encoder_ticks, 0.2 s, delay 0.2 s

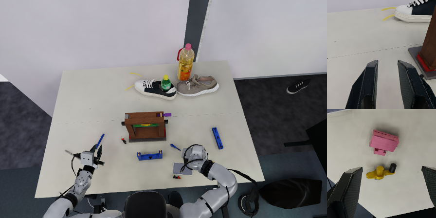R joints -69 -72 78 -19 -5 70 75, 256 -256 59, 2 -29 -96, 96 -26 10, 61. L joints -23 103 -64 -19 -86 -37 6, 320 252 151, 96 -20 -20, -21 -98 -3, 21. Camera 36 -40 1035, 47 -3 -88, -5 -100 1
1260,1230,2933,1834,1994,2848,2897,61,1781,3221,1321,1836,1068,1632,2115,21

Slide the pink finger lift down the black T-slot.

1267,1299,2882,1996,2061,2906,2933,62,1781,3221,1321,1836,1068,1632,2115,20
